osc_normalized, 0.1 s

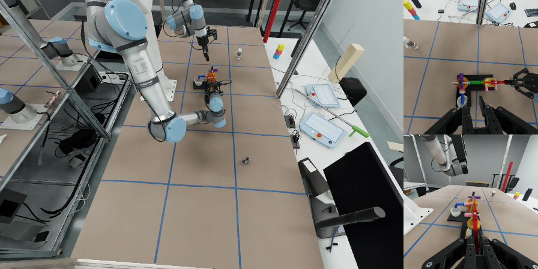R 447 -137 146, -3 90 -44, 100 5 5, 12. L 390 39 290, 26 2 -97, 7 -100 0, 26. Camera 402 -1118 1009, -2 56 -83, 100 6 1

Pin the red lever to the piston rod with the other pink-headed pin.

[0.000, 0.000, 0.000, 0.000, 0.000, 0.000, 0.32, 0.000, 0.000, 0.000, 0.000, 0.000, 0.000, 0.42]
